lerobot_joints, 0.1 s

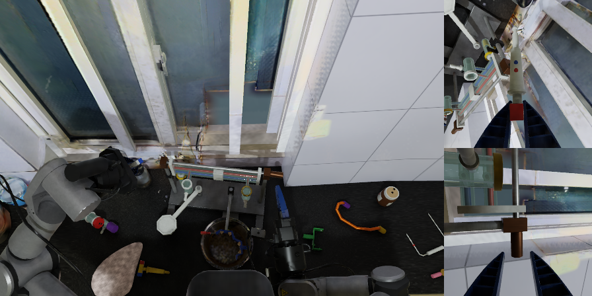R joints -37 -61 86 -122 76 87 -67, 423 -186 280, 96 14 25, -26 4 97, 31. L joints -66 72 -10 -110 84 99 -77, 449 225 430, 54 -23 -81, 76 55 35, 13. Camera 45 -24 1316, 45 1 -89, -1 -100 -2
{"right_j1.pos": -36.5, "right_j2.pos": -61.4, "right_j3.pos": 86.3, "right_j4.pos": -121.9, "right_j5.pos": 76.0, "right_j6.pos": 87.0, "right_j7.pos": -66.7, "right_grip.pos": 31, "left_j1.pos": -66.1, "left_j2.pos": 72.3, "left_j3.pos": -10.1, "left_j4.pos": -109.7, "left_j5.pos": 84.4, "left_j6.pos": 99.2, "left_j7.pos": -77.5, "left_grip.pos": 12}

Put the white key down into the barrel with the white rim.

{"right_j1.pos": -36.5, "right_j2.pos": -61.4, "right_j3.pos": 86.3, "right_j4.pos": -121.9, "right_j5.pos": 76.0, "right_j6.pos": 87.0, "right_j7.pos": -66.7, "right_grip.pos": 31, "left_j1.pos": -65.4, "left_j2.pos": 65.1, "left_j3.pos": -11.4, "left_j4.pos": -103.3, "left_j5.pos": 89.8, "left_j6.pos": 93.4, "left_j7.pos": -73.7, "left_grip.pos": 0}
